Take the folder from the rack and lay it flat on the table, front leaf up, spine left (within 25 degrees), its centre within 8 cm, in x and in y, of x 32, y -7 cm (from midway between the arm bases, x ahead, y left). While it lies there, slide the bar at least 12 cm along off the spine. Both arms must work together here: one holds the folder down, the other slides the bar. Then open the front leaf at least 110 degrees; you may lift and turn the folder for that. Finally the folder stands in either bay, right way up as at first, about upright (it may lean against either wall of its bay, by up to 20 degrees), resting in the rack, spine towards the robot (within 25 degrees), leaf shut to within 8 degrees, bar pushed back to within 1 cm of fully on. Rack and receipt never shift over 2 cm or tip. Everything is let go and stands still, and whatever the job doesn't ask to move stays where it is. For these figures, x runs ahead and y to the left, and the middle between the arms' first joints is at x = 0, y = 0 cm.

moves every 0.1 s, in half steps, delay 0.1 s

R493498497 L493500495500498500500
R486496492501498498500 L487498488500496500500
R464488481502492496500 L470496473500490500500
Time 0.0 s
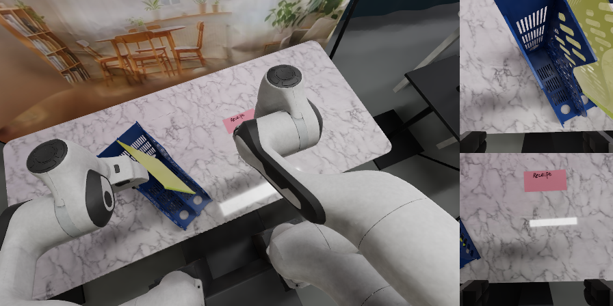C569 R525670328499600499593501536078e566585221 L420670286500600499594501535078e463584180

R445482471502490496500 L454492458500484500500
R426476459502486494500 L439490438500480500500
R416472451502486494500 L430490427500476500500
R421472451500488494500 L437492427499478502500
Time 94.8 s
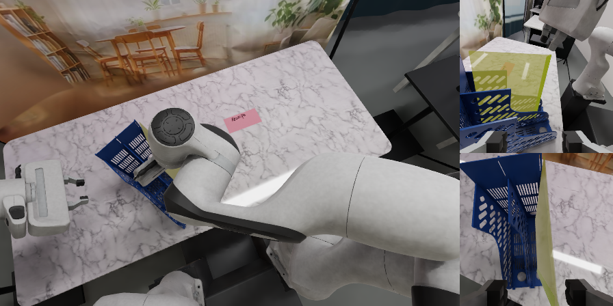C569 R458657306475596513572509569047e574580248 L404656285574562525547479414044e433585180

R502488490
R500502494
R499506493
R499506493
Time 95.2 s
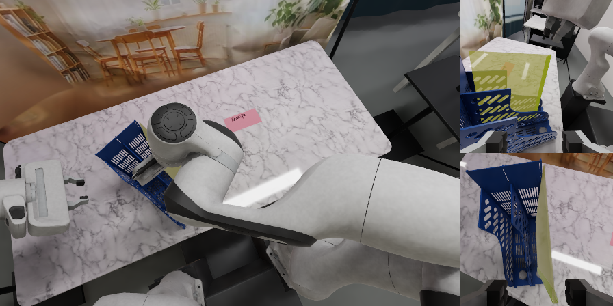C569 R459652305475596513572509569047e577581246 L404656285574562525547479414044e433585180

R499506493
R500504496
hold
R499504502
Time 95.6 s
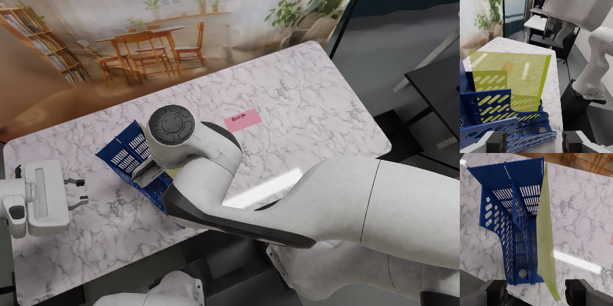C569 R459653304476596513571509570047e577581246 L404656285574562525547479414044e433585180

R500502504
R500502506
R500502504
hold
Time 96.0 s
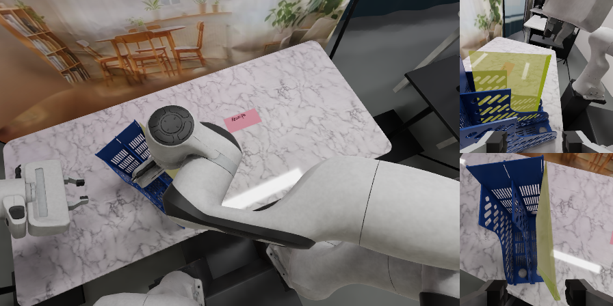C569 R459653304476596513571508570047e576581246 L404656285574562525547479414044e433585180

hold
hold
hold
hold
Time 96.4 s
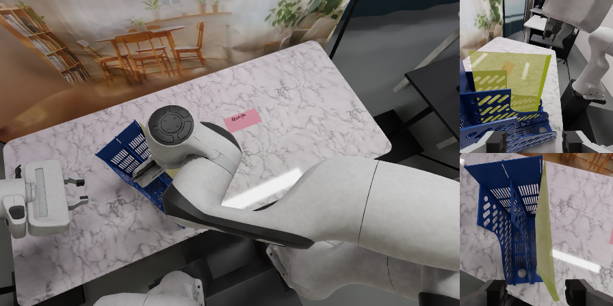C569 R459653304476596513572508569047e576581246 L404656285574562525547479414044e433585180

hold
hold
hold
hold
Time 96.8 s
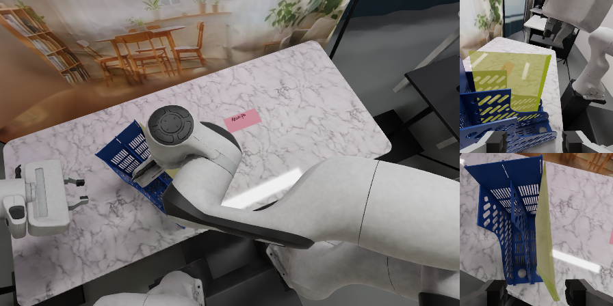C569 R459653304476596513572508569047e576581246 L404656285574562525547479414044e433585180

hold
hold
hold
hold
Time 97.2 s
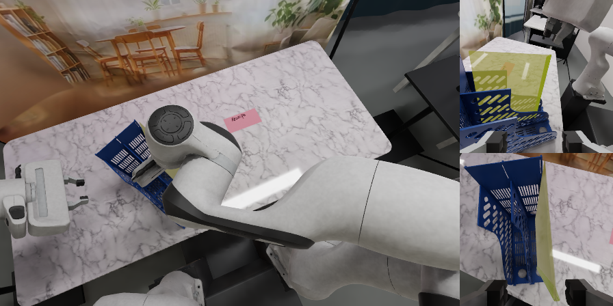C569 R459653304476596513572508569047e576581246 L404656285574562525547479414044e433585180

hold
hold
hold
hold
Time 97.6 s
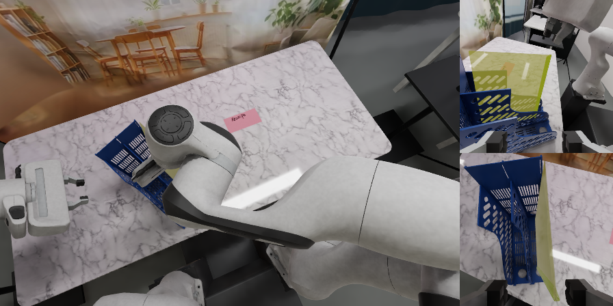C569 R459653304476596513572508569047e576581246 L404656285574562525547479414044e433585180

done
